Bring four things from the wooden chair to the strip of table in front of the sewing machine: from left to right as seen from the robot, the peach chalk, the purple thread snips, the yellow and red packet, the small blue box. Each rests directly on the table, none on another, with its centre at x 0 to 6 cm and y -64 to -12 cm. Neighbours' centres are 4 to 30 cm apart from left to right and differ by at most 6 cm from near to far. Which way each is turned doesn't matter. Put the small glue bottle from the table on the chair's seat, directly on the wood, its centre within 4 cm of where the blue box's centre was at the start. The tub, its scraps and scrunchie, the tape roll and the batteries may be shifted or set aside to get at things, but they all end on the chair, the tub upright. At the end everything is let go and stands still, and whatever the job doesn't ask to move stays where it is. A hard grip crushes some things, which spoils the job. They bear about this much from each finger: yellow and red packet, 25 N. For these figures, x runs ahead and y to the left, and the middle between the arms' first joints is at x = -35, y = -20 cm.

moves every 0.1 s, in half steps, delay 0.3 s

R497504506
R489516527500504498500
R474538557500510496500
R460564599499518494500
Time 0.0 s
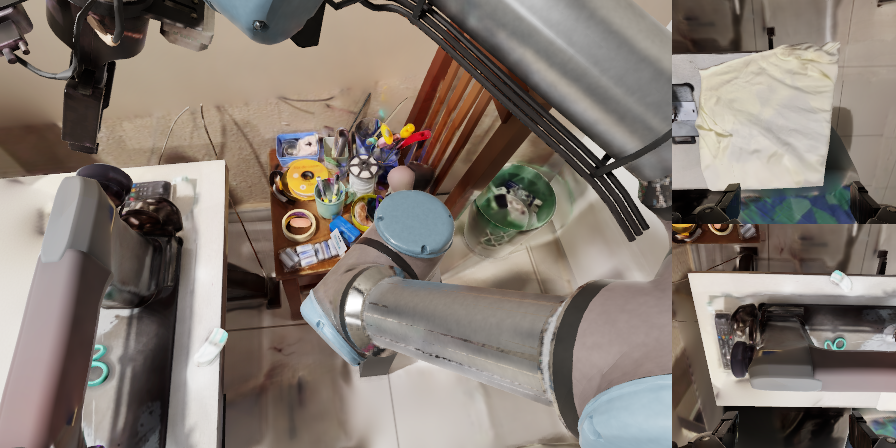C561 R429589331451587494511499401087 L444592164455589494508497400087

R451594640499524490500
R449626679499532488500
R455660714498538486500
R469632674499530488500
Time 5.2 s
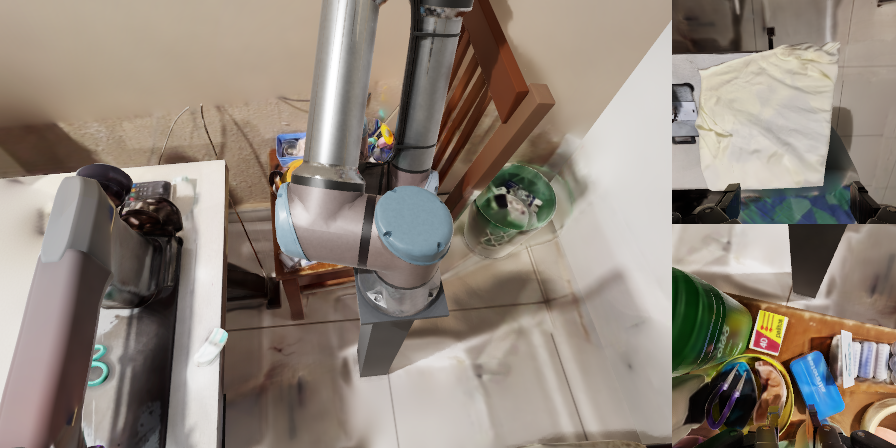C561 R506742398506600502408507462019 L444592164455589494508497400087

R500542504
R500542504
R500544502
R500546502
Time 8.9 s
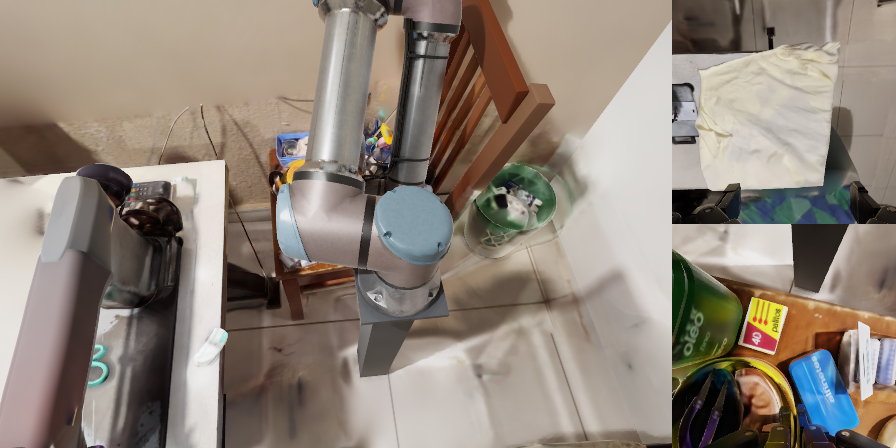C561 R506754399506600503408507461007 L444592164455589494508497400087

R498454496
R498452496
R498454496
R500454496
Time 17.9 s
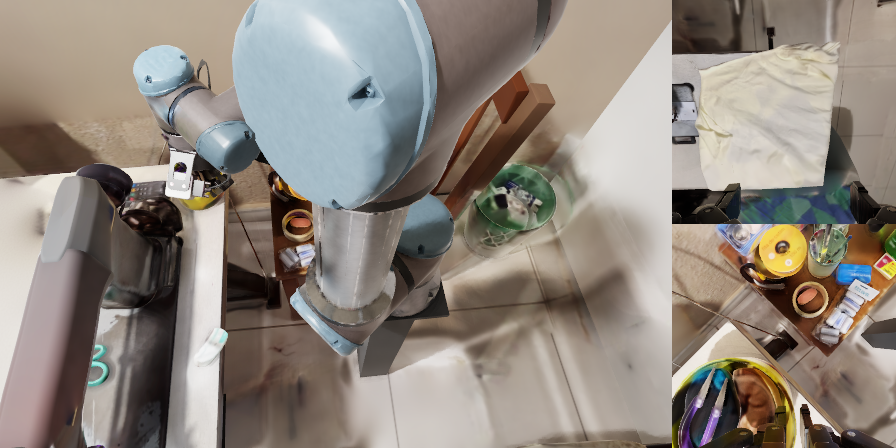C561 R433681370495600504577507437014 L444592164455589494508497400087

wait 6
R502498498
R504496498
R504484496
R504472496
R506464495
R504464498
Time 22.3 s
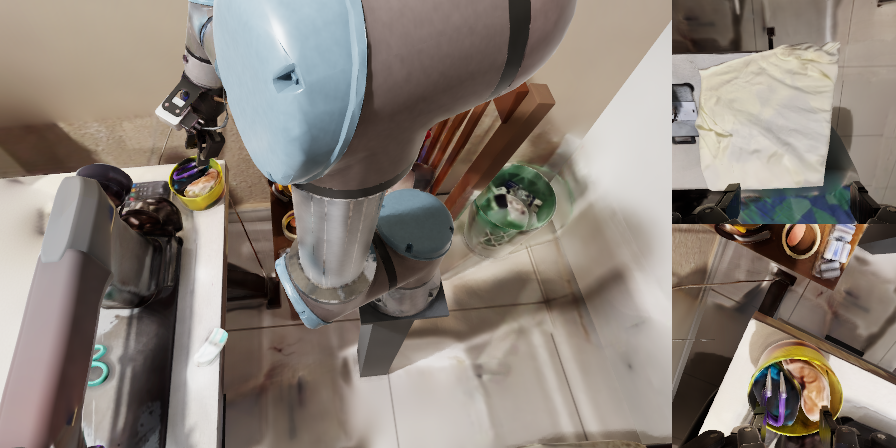C561 R427667381466592479553501415046 L444592164455589494508497400087

hold
hold
hold
hold
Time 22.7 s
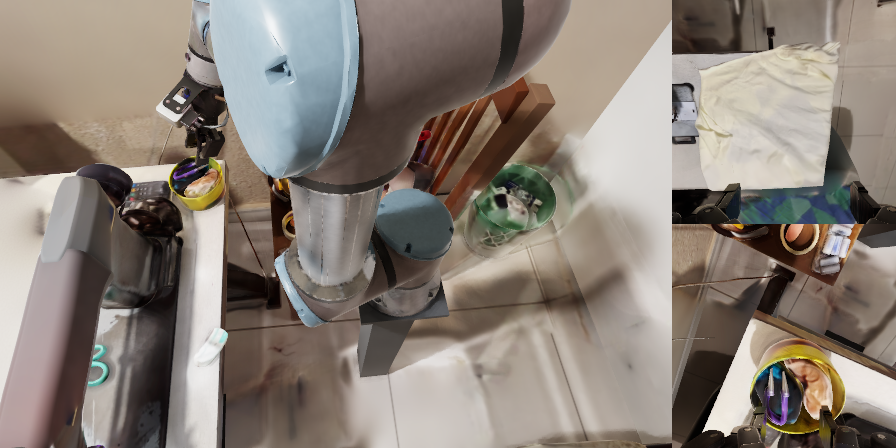C561 R427667381464591478551500414046 L444592164455589494508497400087

R490508501500502500490
R482518502500502500490
R474526503500502502490
R474526501
R472530499
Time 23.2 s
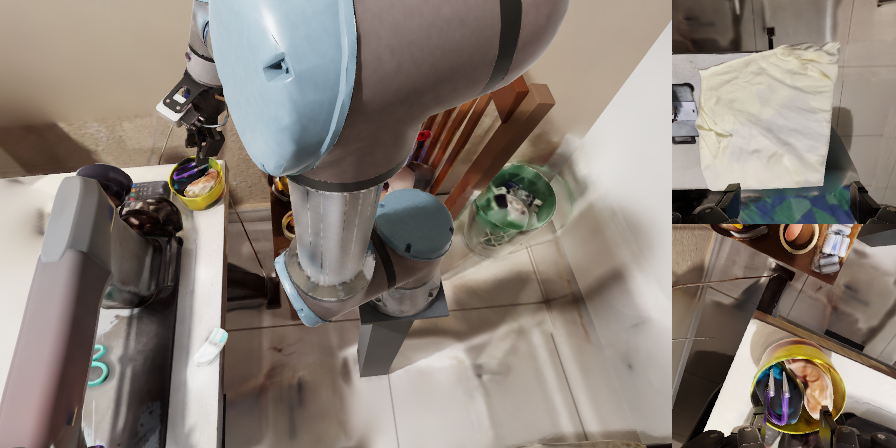C561 R427667382464591478551499414046 L444592164455589494508497400087

R474532497
R475532497
R477532494
R479532494
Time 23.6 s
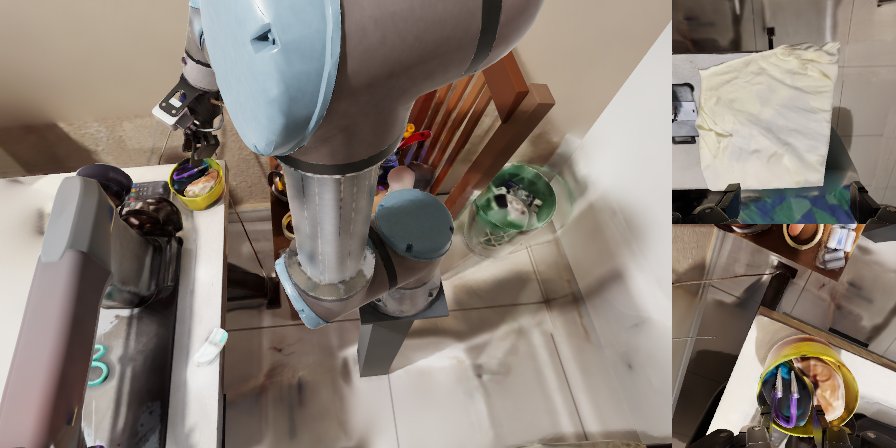C561 R423670382463590479550500413035 L444592164455589494508497400087

R483528494
R487526493
R489522493
R491520493
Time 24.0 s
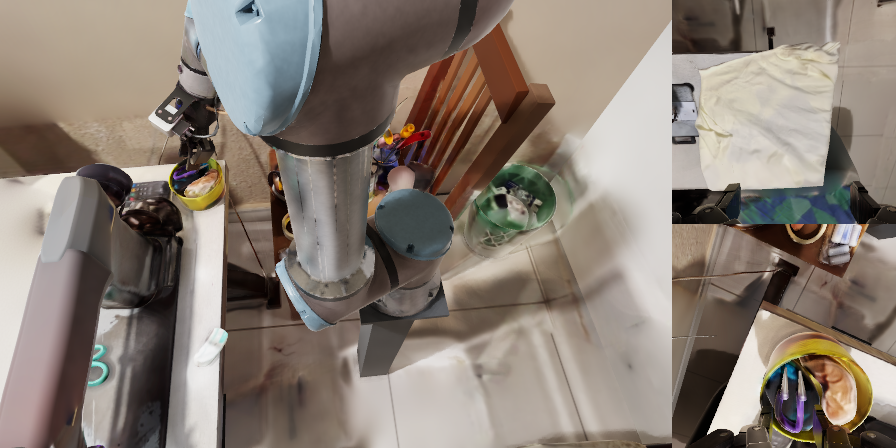C561 R421673382463590479550500413035 L444592164455589494508497400087

R493516493
R495514492
R497510494
R498508496
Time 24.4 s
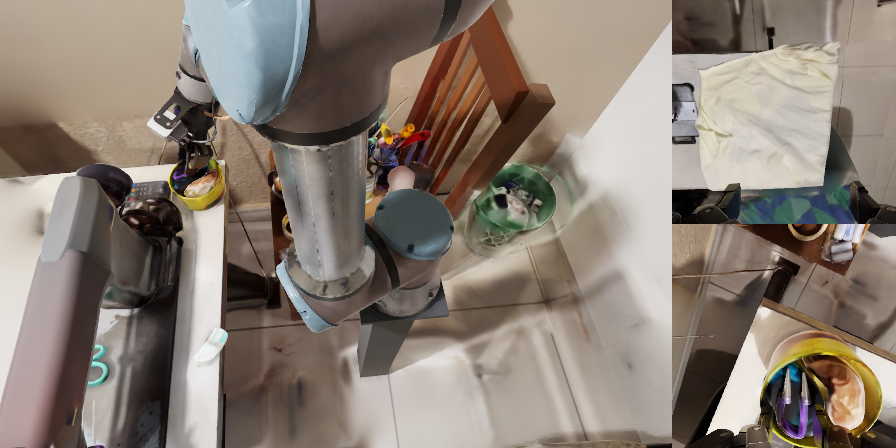C561 R419676382463590479550500413035 L444592164455589494508497400087

R500506496500500498464
R500504496500500498464
R500504496500500498464
R502504496
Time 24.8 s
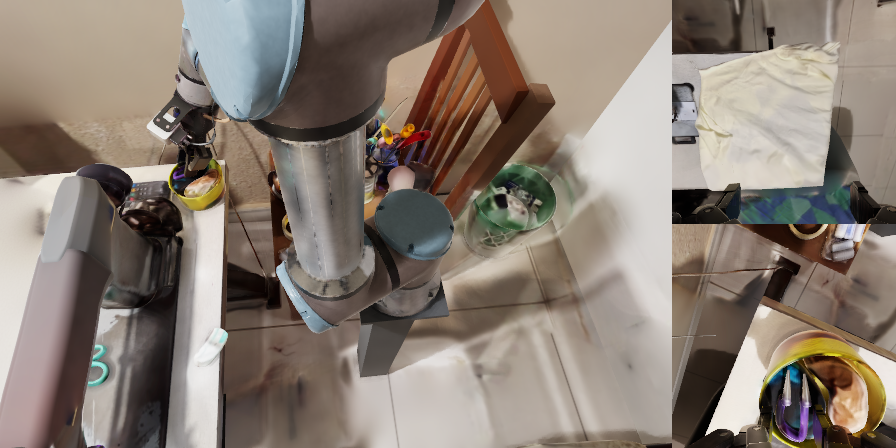C561 R419677381463590479550500413035 L444592164455589494508497400087

R500502496500500500472
R500500498500500500472
R500500498500500500472
hold
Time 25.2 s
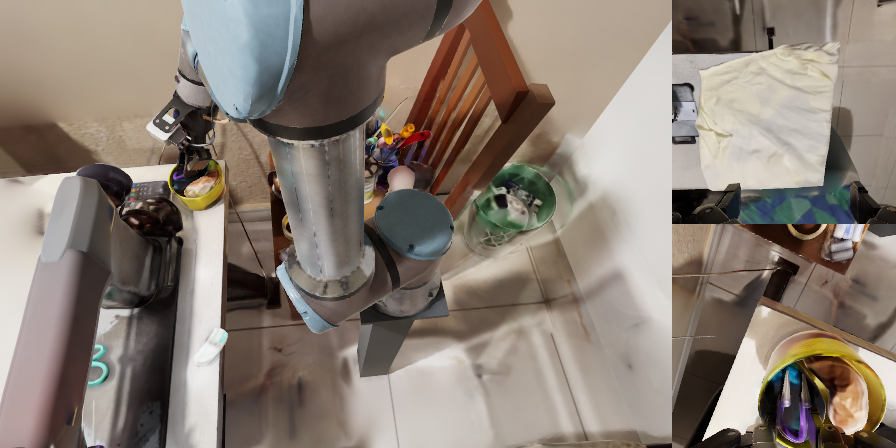C561 R419678381463591479550500413028 L444592164455589494508497400087

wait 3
R500488500
R500476500
R500464500
R500460502
R504462498
R507466491
R514472482
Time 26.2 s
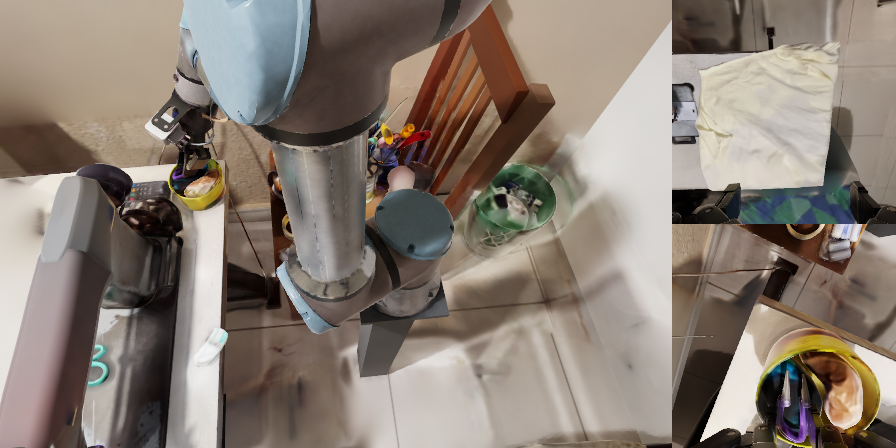C561 R419677381463591479550499413027 L444592164455589494508497400087

R518476476
R521480472
R523484471
R521488476
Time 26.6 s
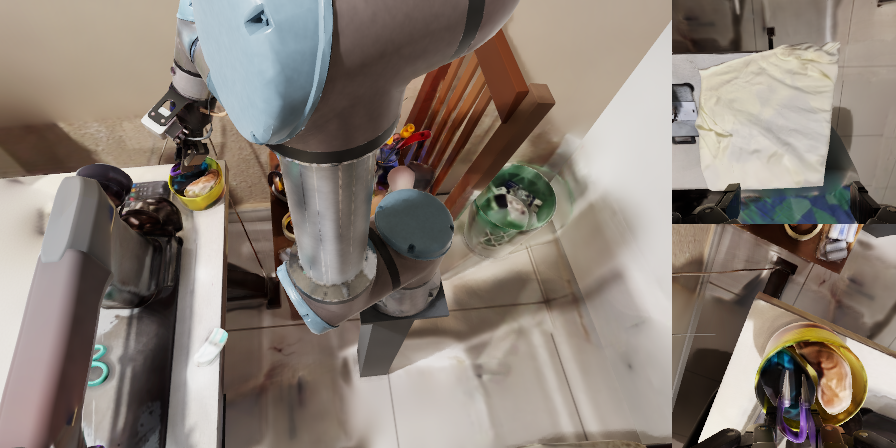C561 R419672379463591479550500413027 L444592164455589494508497400087

R519490476
R518490478
R516492478
R516492480
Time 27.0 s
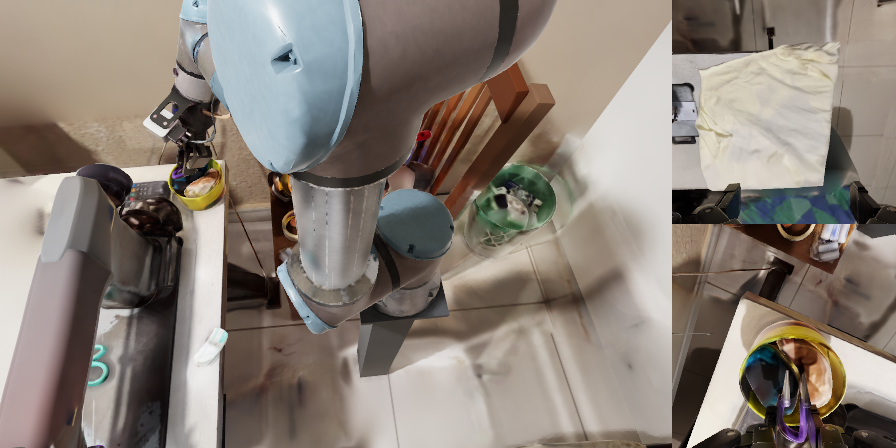C561 R422670376463591479550500413027 L444592164455589494508497400087

R514492482
R514494484
R513494487
R511494487
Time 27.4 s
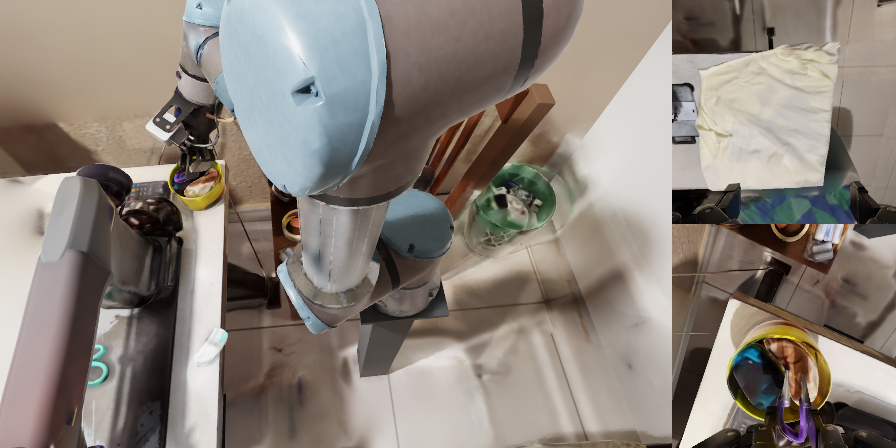C561 R424669374463591479550500413027 L444592164455589494508497400087

R511496489
R509496489
R509496491
R507496491
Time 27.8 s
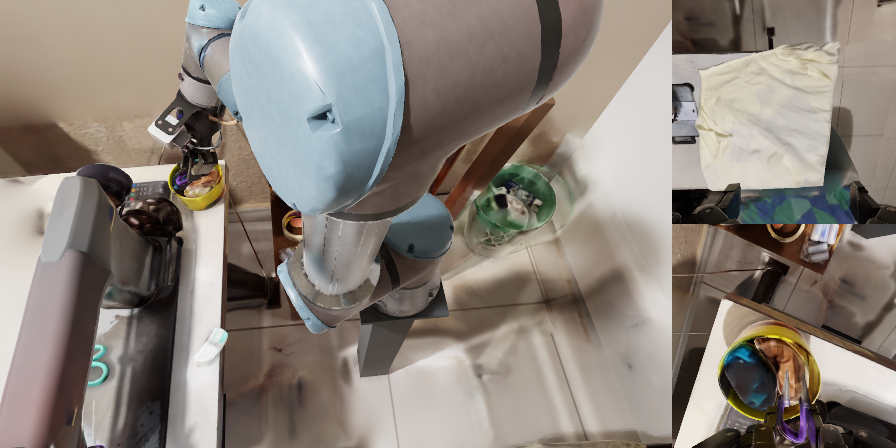C561 R425668371463591479550500413027 L444592164455589494508497400087

R507496493
R507498493
R505498493
R505498493
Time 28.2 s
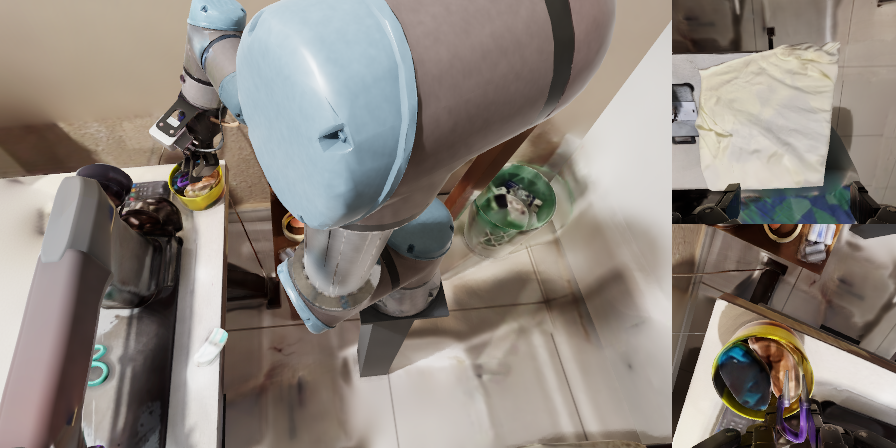C561 R426668370463591479550500413027 L444592164455589494508497400087

R505498493
R506498495
R506498495
R506498495500500500474
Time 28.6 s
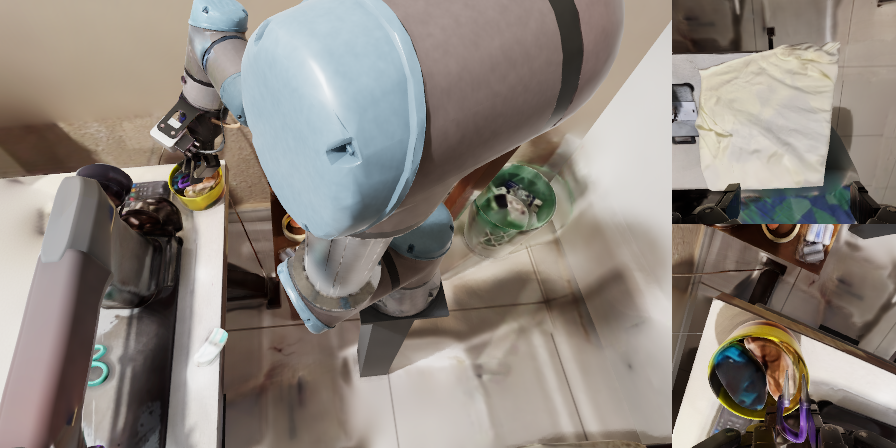C561 R427667369463591479550500413027 L444592164455589494508497400087

R506496495500500500480
R505496493500500500487
R500500500500500500494
R500500500
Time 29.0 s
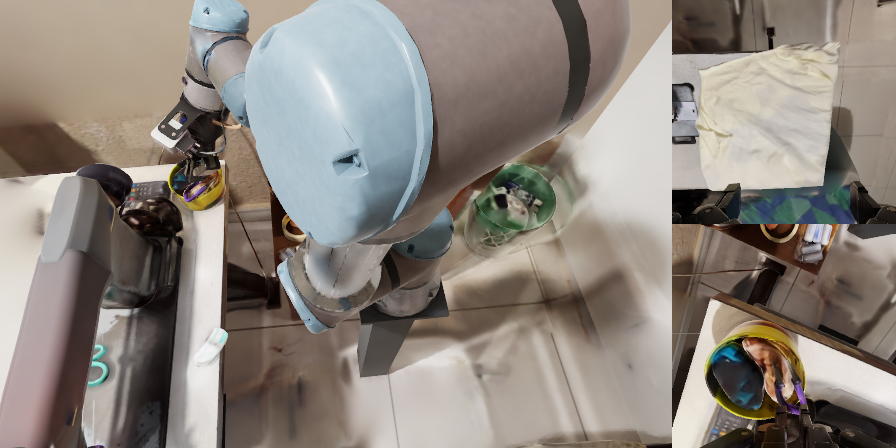C561 R427667368463591479550500413009 L444592164455589494508497400087

hold
hold
R498502502504494496540
R498504502505490491540
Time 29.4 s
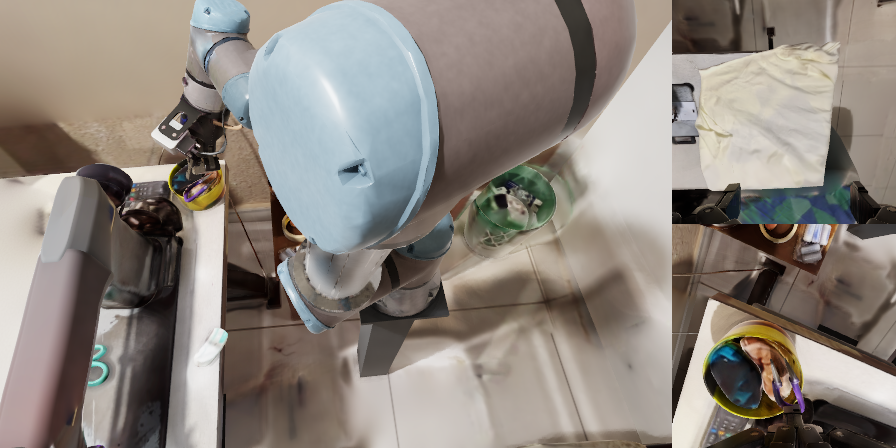C561 R428667368463591479550500413000 L444592164455589494508497400087

R496506502509484489540
R496504502509484489540
R496506502511482487533
R496506502511482487519
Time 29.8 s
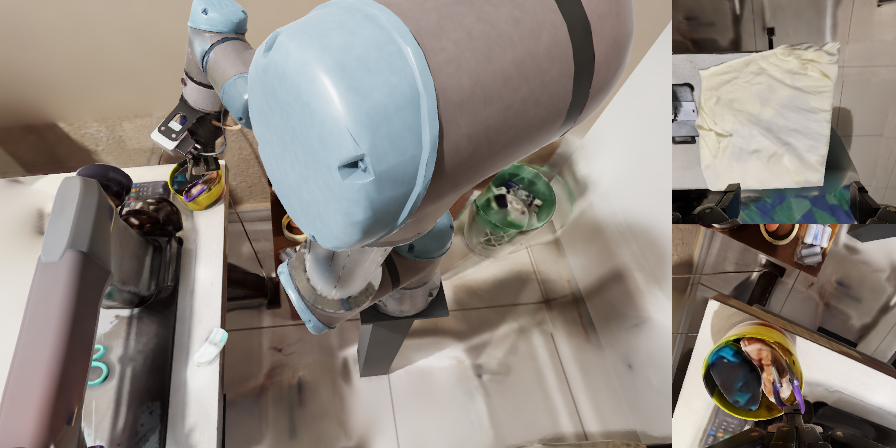C561 R428667368465591479551500414006 L444592164455589494508497400087

R498506504511480487505
R498506504511480487505
R498506504510480485500
R496506502510480485500
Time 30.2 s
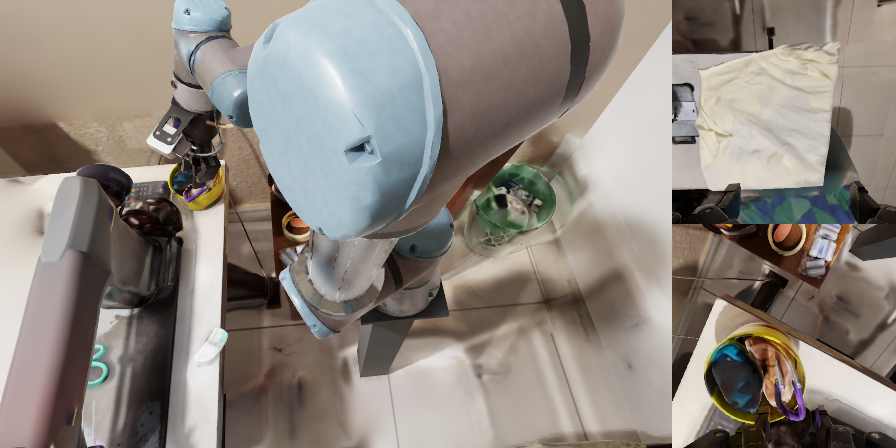C561 R427668368471594481557501418042 L444592164455589494508497400087

R496506502510480485500
R496506502510480485500
R496504502509484489500
R498502502505490493500
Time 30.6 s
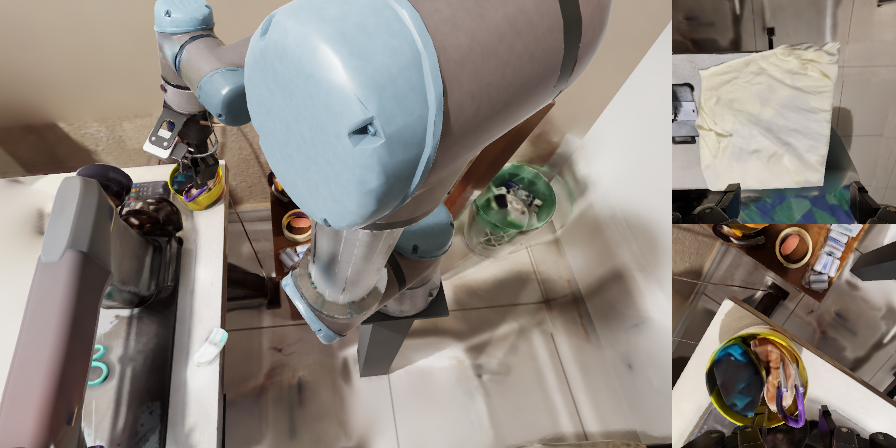C561 R427669369479596483564500423045 L444592164455589494508497400087

R498500502504494496500
hold
hold
hold
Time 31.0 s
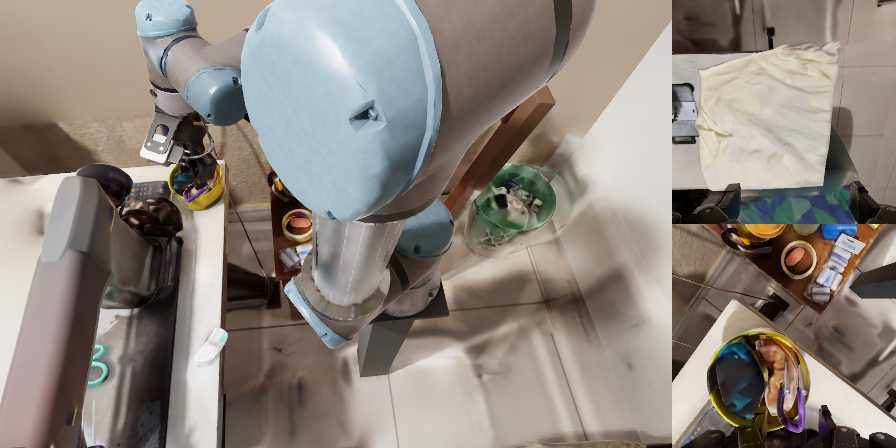C561 R427670369484598485569500427045 L444592164455589494508497400087

hold
hold
hold
hold
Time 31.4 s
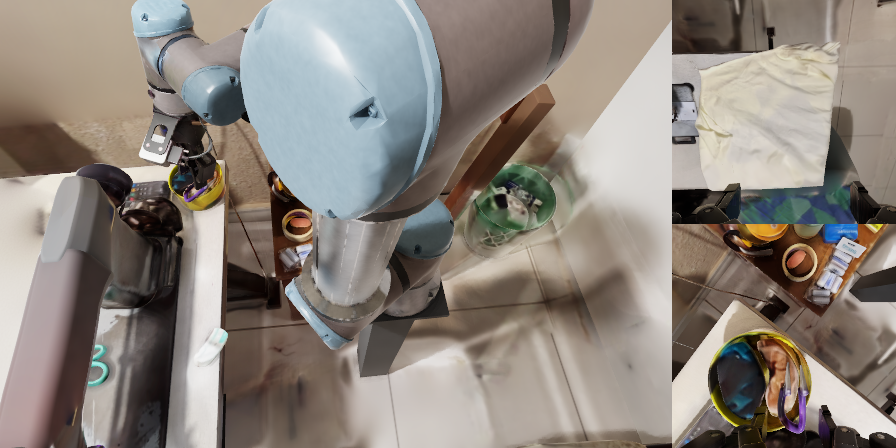C561 R427669369486598486570500428045 L444592164455589494508497400087

R500508496511500505492
R497516492523500508492
R495524489533502510492
R495528487541502512490
R495526489533502508500
R495524492525502505500
R496522496515500504500
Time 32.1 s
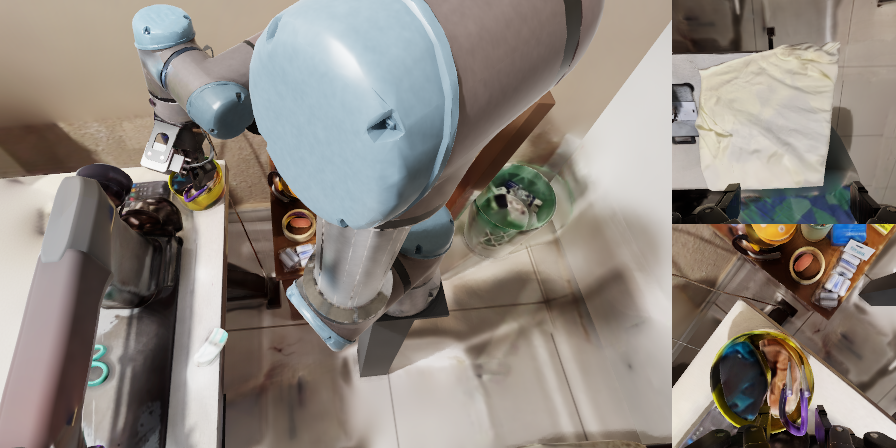C561 R426671368483598493570507429038 L444592164455589494508497400087

R496522498506500501500
R498520498
R498518498
R500514498
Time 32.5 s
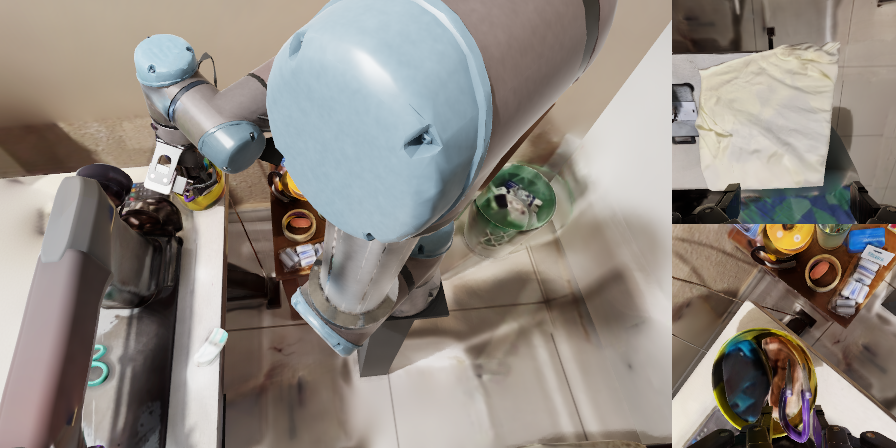C561 R425674368480598505569517430035 L444592164455589494508497400087

R500510500
R500506500500500500465
R500504500500500500465
R502502500500500500465
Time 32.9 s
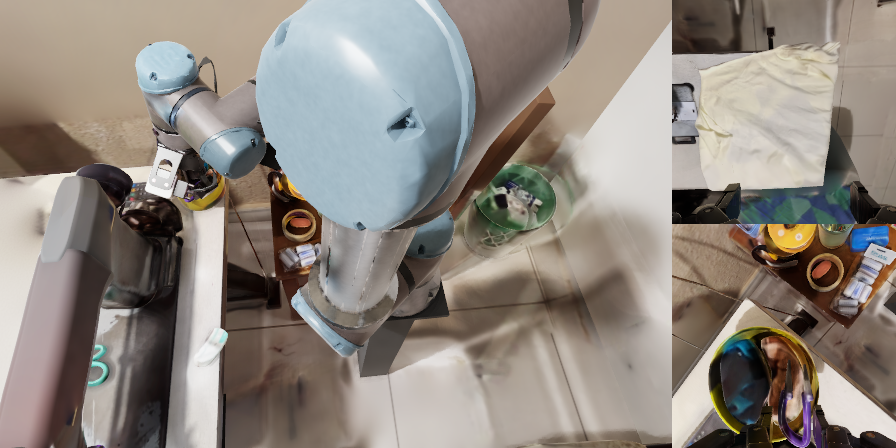C561 R425676368480598505569518430035 L444592164455589494508497400087

hold
R502502498500500500472
R502502498500500500472
R502500498500500500472
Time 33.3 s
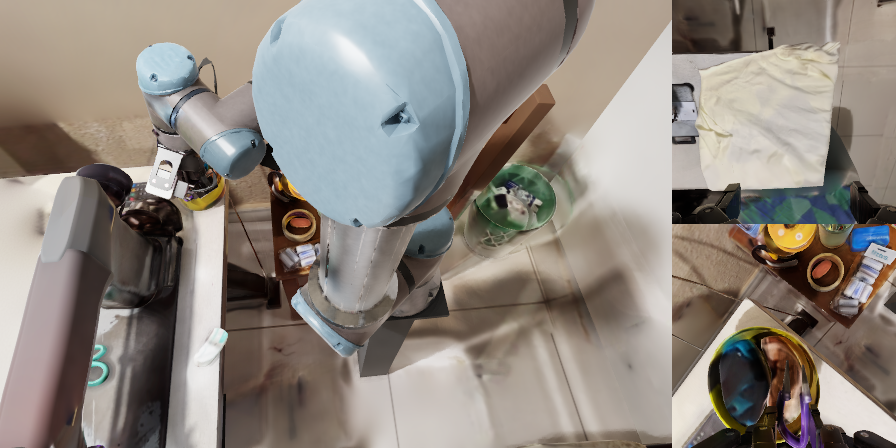C561 R425676368480598505569518430028 L444592164455589494508497400087

R502500500
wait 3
R500488500
R500476500
R500464500
R496462502
R498458502
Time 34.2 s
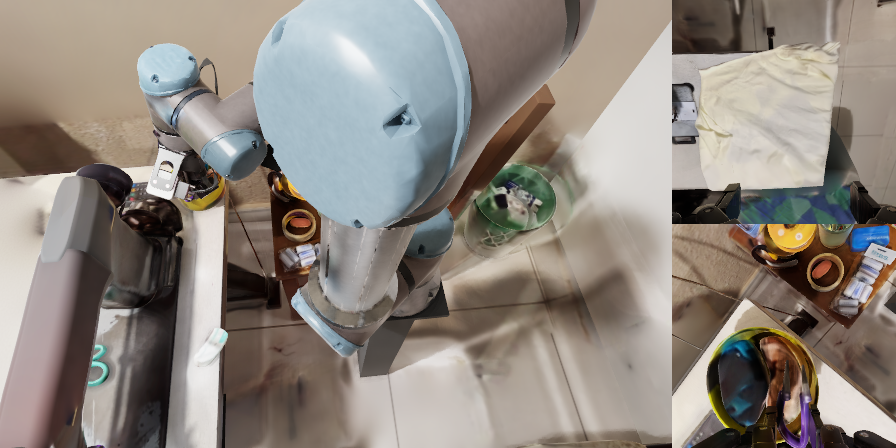C561 R425676367480598505569518430028 L444592164455589494508497400087

R502458500
R504462498
R507466493
R509472489
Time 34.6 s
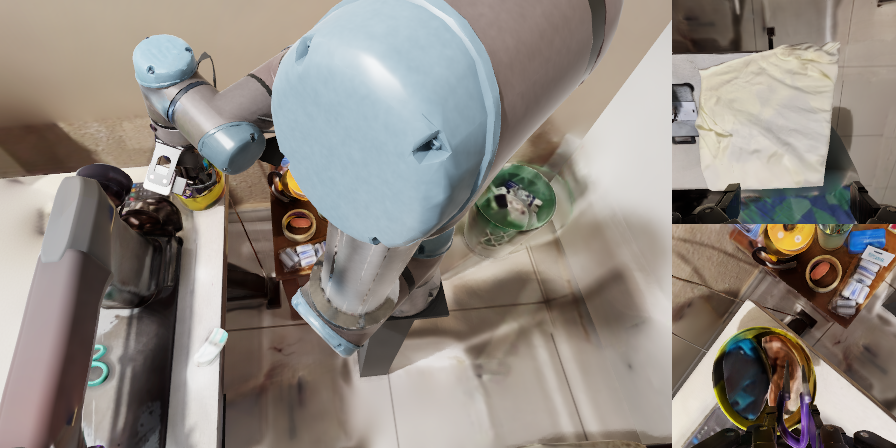C561 R426673367480598505569517430028 L444592164455589494508497400087

R511476487
R510480485
R510484483
R510488483
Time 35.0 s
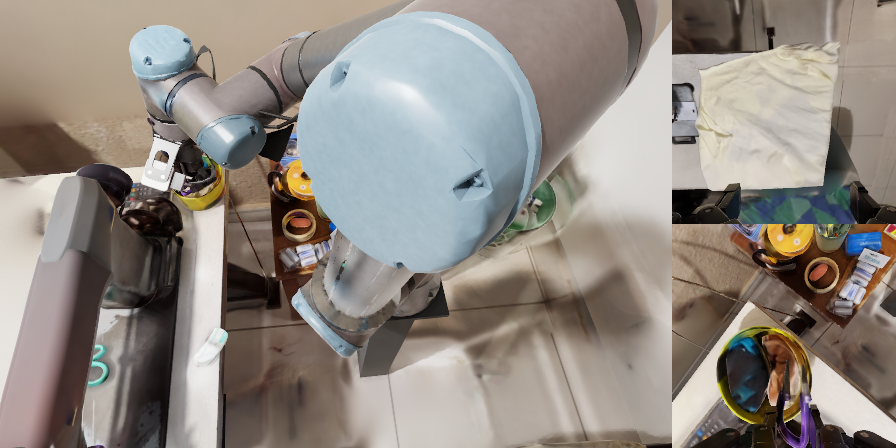C561 R426669366480598505569517430028 L444592164455589494508497400087

R508488485
R508490485
R509490487
R507492487
